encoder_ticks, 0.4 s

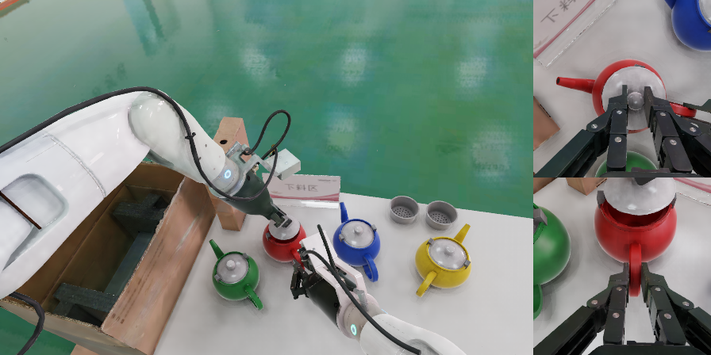R joints 55 -84 -66 68 -161 -29 111, 513 142 68, 55 55 -63, 67 -74 -6, 12. L joints -91 64 65 -43 104 65 -64, 580 192 126, 33 -25 -91, -60 -80 0, 17. Camera 204 34 734, 60 29 -75, 30 -95 -13
2674,1092,1300,2820,214,1716,3316,12,1013,2771,2787,1554,3231,2788,1320,17

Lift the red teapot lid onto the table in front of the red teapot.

2674,1092,1300,2820,214,1716,3317,0,1003,2764,2787,1541,3231,2801,1311,0
